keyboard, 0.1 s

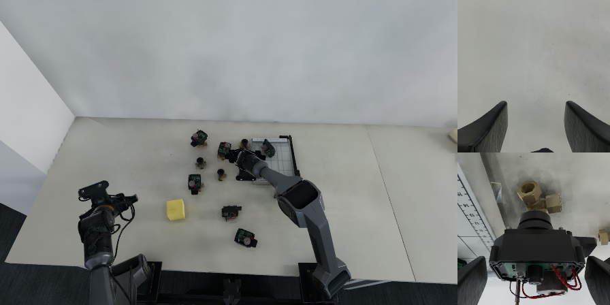R 66 903 565, 4 81 59, -100 0 6, 80. L -376 766 306, -26 77 59, 92 0 40, 45. Camera 937, 0 84 54, 100 0 0

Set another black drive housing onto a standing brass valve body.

R> a6 r9 s9 e1 j3 x1
